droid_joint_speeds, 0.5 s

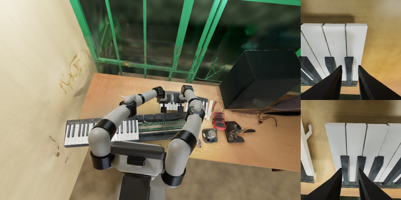R joints -58 18 -72 -39 -90 -48 -8, 523 -216 56, 18 2 -98, -8 100 1, 25. L joints -53 -16 -71 -32 -64 -29 -48, 512 -98 49, 24 1 -97, -8 100 -1, 25. Camera -112 -42 1230, 47 3 -88, 11 -99 2

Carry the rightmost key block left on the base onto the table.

[-0.41, 0.56, -0.53, -1.36, 0.97, 0.43, -0.82, 0.71, -0.60, 1.09, -0.69, -1.74, 0.73, 0.73, -0.16, 0.71]
